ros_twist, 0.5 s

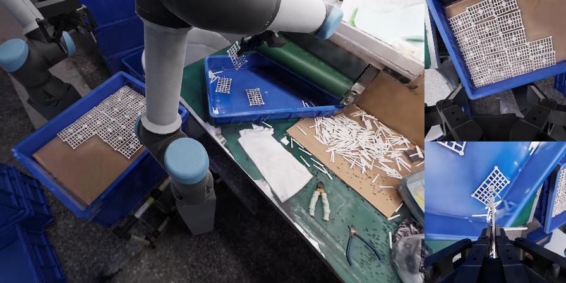R 530 -287 172, -22 53 -82, -86 28 42, 4. L 113 93 303, -1 0 -100, -94 35 1, 85. Camera -168 -582 729, 43 26 -87, 54 -84 1

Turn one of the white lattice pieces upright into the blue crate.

right_twist: {linear: {x: -0.299, y: 0.275, z: 0.031}, angular: {x: 0.44, y: 0.72, z: -0.39}}
right_gripper: {position: 0.000}
left_twist: {linear: {x: 0.000, y: 0.000, z: 0.000}, angular: {x: 0.00, y: 0.00, z: 0.00}}
left_gripper: {position: 0.085}
